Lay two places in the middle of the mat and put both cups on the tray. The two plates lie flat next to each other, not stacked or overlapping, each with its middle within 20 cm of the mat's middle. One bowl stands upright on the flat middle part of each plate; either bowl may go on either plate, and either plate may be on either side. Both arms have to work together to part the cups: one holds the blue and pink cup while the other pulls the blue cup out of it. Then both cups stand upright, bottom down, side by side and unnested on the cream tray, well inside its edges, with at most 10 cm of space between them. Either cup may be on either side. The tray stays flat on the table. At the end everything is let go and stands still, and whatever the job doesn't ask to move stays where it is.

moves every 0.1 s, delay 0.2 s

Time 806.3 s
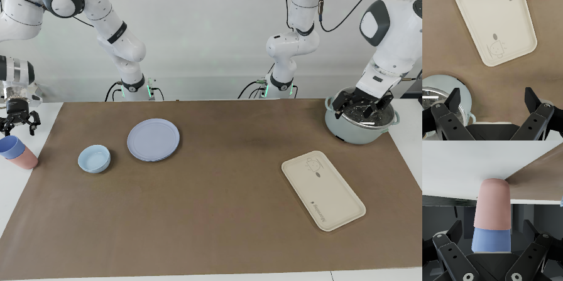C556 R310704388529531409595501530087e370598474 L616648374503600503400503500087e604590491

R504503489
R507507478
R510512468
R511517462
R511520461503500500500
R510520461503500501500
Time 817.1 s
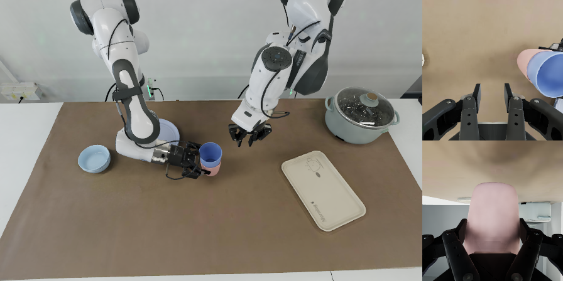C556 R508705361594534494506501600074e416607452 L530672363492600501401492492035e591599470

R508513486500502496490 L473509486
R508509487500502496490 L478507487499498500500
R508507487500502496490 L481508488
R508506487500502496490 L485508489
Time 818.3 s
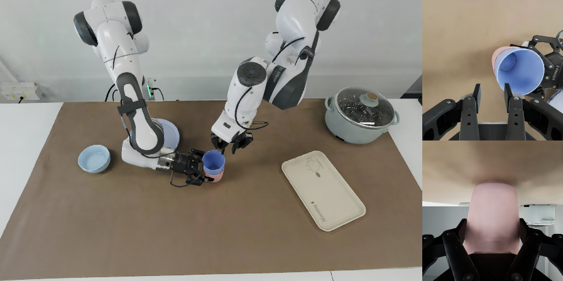C556 R511710357595532493507500600074e417612447 L519679361491600501401491491035e586604463

R497498502 L495500491
R498498503 L496500492
R499498504 L496500492
R499498504 L495500493
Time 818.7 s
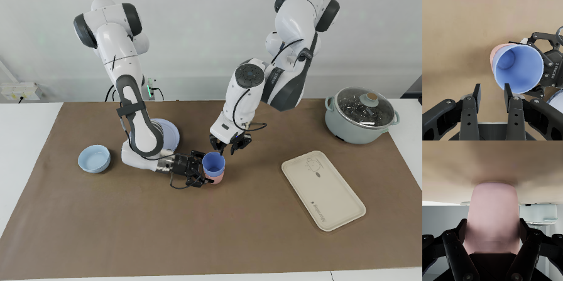C556 R510710356595531493508500600074e417613446 L518680360491600501401492491035e586605463

R499498504 L496501495
R499498504 L497501497
R498498504
R498499504
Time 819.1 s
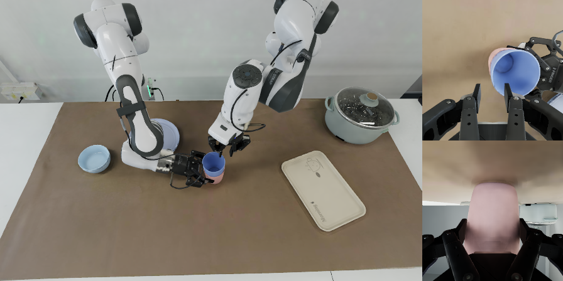C556 R510710356595531493508500600074e417613446 L517680358492600500401492490035e585606461

R498499503 L502498502
R498499503 L502498502
R499499503 L502499502
R499498503 L502499503
R499498503 L502499503
R499498502 L502499503
R499499502 L502499503
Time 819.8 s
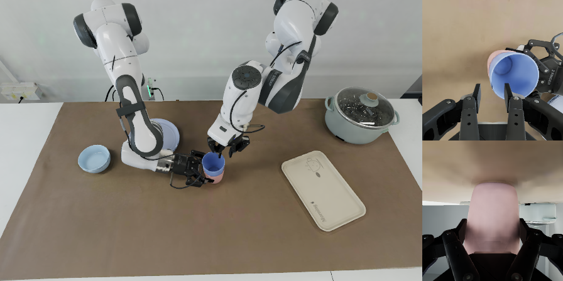C556 R510710357595531493507500600074e417613446 L516680358491600500401491490035e585606461

L502499503
L502499502
L502499502
L502499502
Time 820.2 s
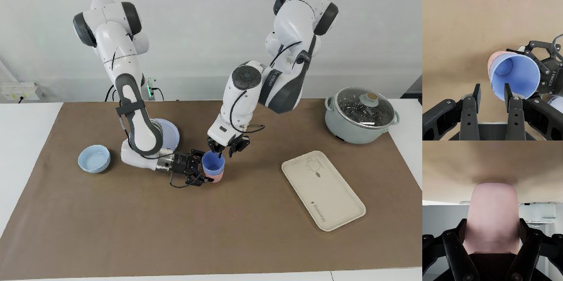C556 R510709357595531493507499600074e417612446 L517680358492600500401492490035e585606461

L502499502
L501499501
L501499501
hold
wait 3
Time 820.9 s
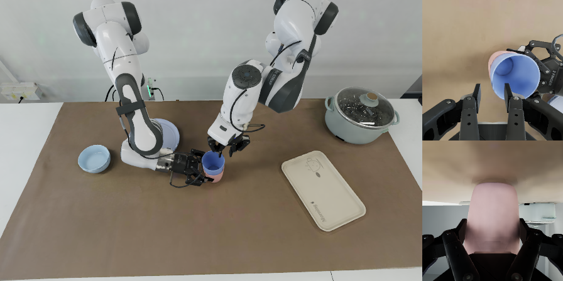C556 R510710357595531494507499600074e417612447 L517680358492600500401492490035e585606461

L500512500
L499524500
L498533499
L496539496
L496534494
L496529492
L496519492
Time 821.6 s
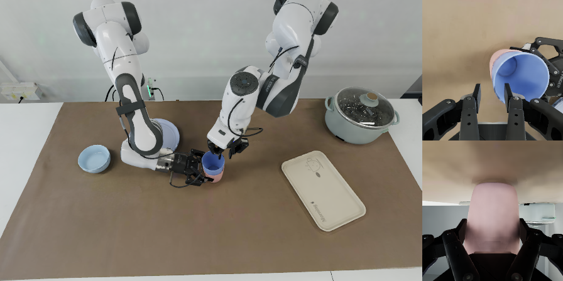C556 R510710357595531494507499600074e417612446 L517688360493600501401493491035e585606461

L496512491
L497508491
L497506491
L497506491498499501464
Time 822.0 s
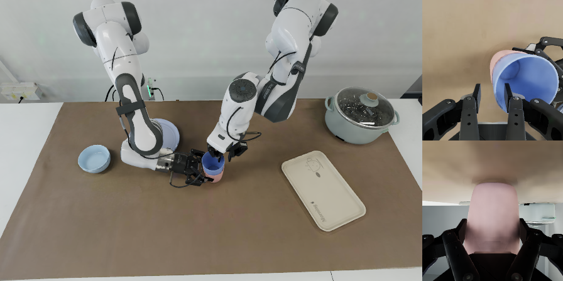C556 R510710357595531494507499600074e417612446 L517691360493600501401493491035e585607460

L496506491498499501464
L497506493499499501466
L497506496500499501483
R501499498 L498504499500500500495
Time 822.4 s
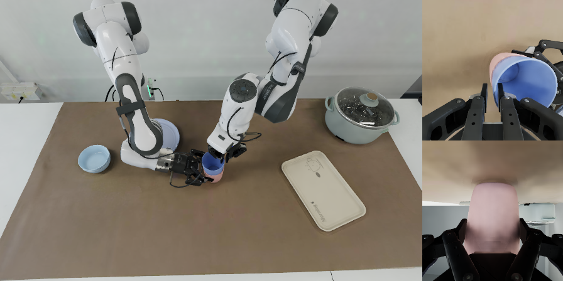C556 R510710357595531494507499600074e417612446 L516692358492600499401492490005e585607460

R502498499 L498503500501500500495
R502498499 L498503500501500500495
R502498499 L498503500
R502498499 L498503500
R502498499 L498503500
R502498499 L498503500
R502498499 L498493500
R502498499 L498484500
R502498499 L498467500
R501499499 L498451500
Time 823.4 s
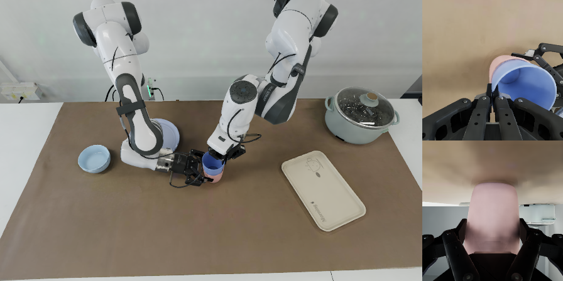C556 R510710357595532493507499600074e417612446 L516692358492600499401492490004e585607460

L497437500
R500503501 L497430501
R499503501 L498446502
R499503501 L499463503
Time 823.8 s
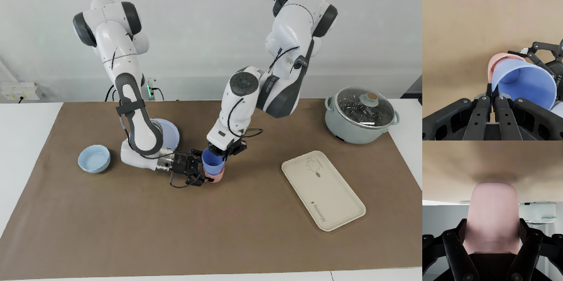C556 R510709357595531494507499600074e417612446 L516680357493600500401493490004e585607460

R499503501 L499479504
R499503501 L499487505
R499503501 L499489505
R499503501 L499489505
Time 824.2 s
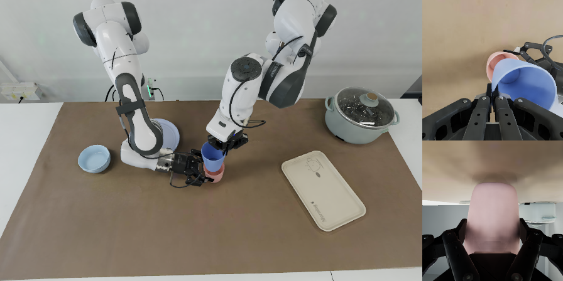C556 R510709357595531494507499600074e417612446 L516674357492600499401492490004e584607460

R499502501 L499489505
L499491504
L499494504
L499496504
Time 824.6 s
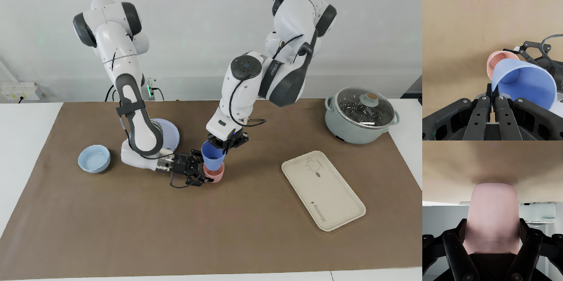C556 R510710357595531494507499600074e417612446 L516672357493600500401493490004e584607460

L500498503
L500499502
L501501501
hold
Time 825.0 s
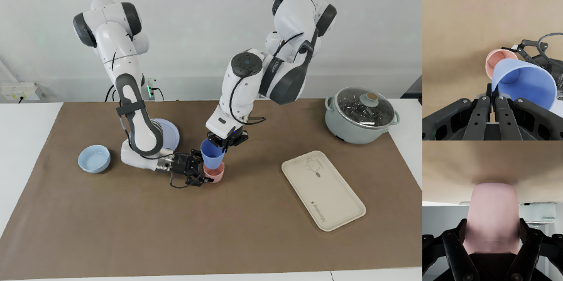C556 R510710357595531494507499600074e417612446 L515671358492600500401492490004e584607460

L501501501
L501501501
L501501501
L501501501
L501501501
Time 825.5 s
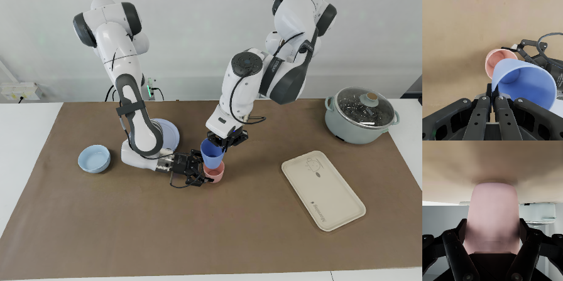C556 R510710357595531493507499600074e417612446 L515671358492600500401492490004e584607461

L501501501
L501501501
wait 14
R500500500500500500514 L513503496
R500500500500500500513 L526505494
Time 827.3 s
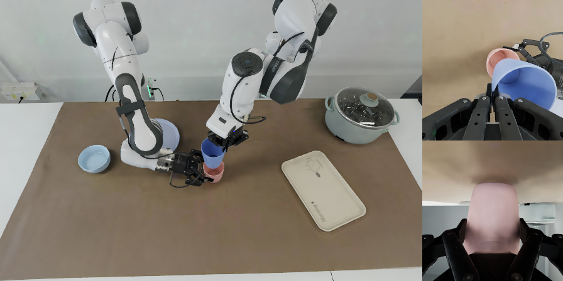C556 R510709357595531493507500600074e417612446 L516671358492600500401492490004e585606461

R498500500500500500513 L539507492
R497499500500500500510 L547507491
R484495501 L549506492
R472491502 L548506493
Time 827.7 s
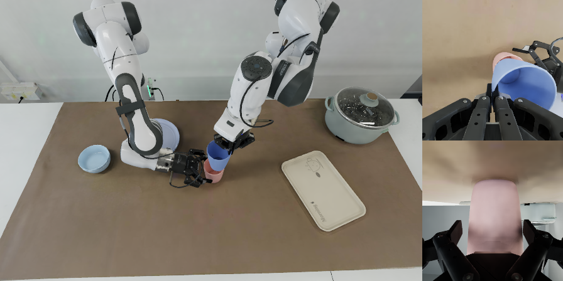C556 R510709357595531493507500600087e416612447 L524673355491600500401491489004e587605461

R460488506499500500479 L546506494
R454486510499498499479 L545506494
R451488517495493501479 L545507494
R452492522492489504494 L545507493
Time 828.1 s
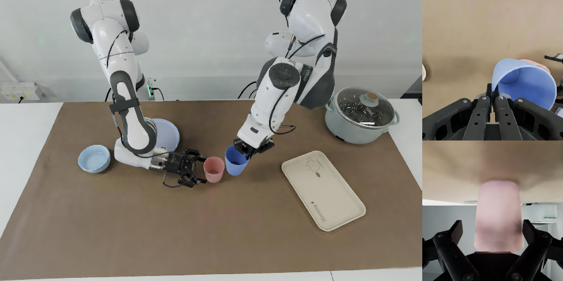C556 R501707356594531490510501600072e414609449 L539675352491600500401492489004e592603463

R455495525488485507500 L545507493
R458497526485482508500 L544506493
R460498526483480509500 L544506493
R461499526483479509500 L543506492
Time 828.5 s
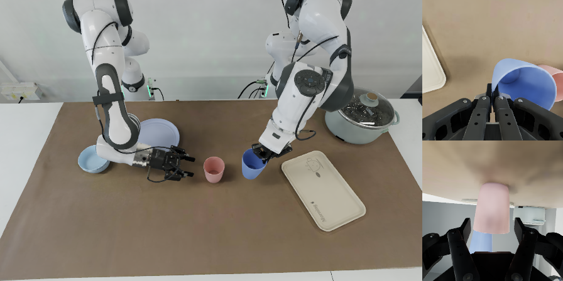C556 R487705361593535496499512599066e409605453 L554677350492600500401492489004e596602464

R460501526483480510500 L543506492
R460501526483480510500 L543506492
R459501526482480510500 L543506491
R459501526482479510500 L543505491
